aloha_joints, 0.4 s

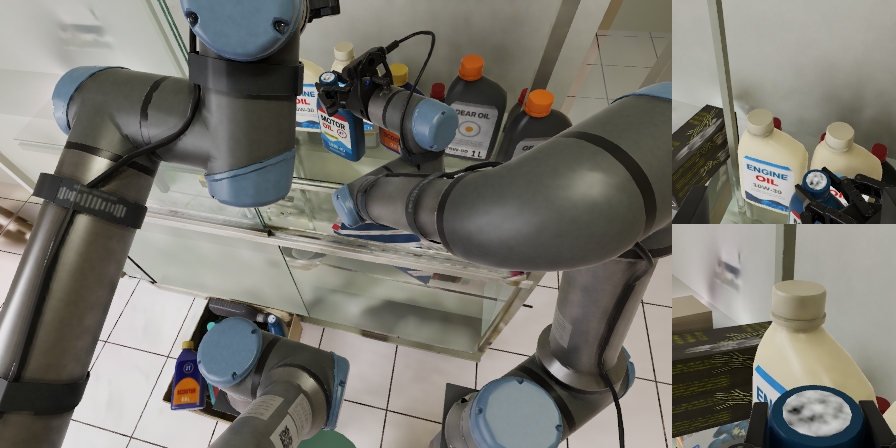R joints -45 -106 -117 31 99 -7, 549 186 564, 57 79 -22, 82 -57 6, 42. L joints -95 -51 -106 -55 111 -14, 356 163 822, 82 29 -50, 34 -94 0, 77. Camera -131 -64 1102, 51 22 -83, 25 -96 -10
[-1.652, -0.899, -1.849, -0.954, 1.941, -0.236, 0.87, -0.791, -1.855, -2.044, 0.538, 1.735, -0.114, 0.47]

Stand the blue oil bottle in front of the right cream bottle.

[-1.652, -0.899, -1.849, -0.954, 1.941, -0.236, 0.87, -0.791, -1.854, -2.044, 0.538, 1.735, -0.114, 0.02]
